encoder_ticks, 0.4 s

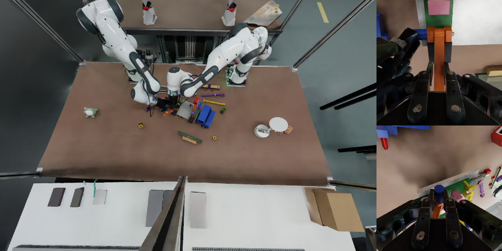R joints 24 15 11 -135 68 145 97, 384 -140 96, -15 60 -78, -82 37 44, 17. L joints -32 43 -33 -88 45 135 120, 431 -111 138, 29 -11 -95, 43 90 2, 16. Camera 877 25 1053, -31 0 -95, -2 100 0
2323,2219,2172,513,2825,3701,3147,17,1684,2533,1678,1050,2562,3584,3412,16

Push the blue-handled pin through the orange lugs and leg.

2324,2222,2174,516,2830,3701,3147,0,1690,2537,1674,1050,2559,3590,3415,32
